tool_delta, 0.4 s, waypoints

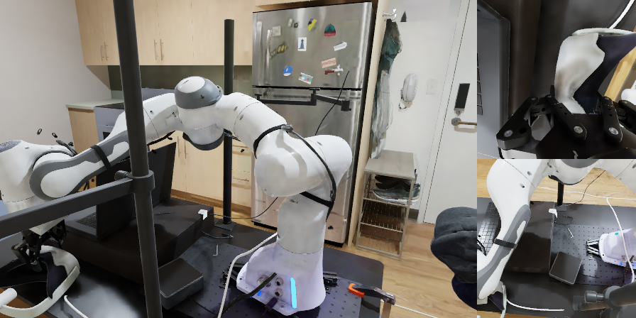R -534 521 723, 4 99 13, -31 14 -94, 61. Camera 574, 0 30 95, 100 0 0

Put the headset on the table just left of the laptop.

R501498499501500500526
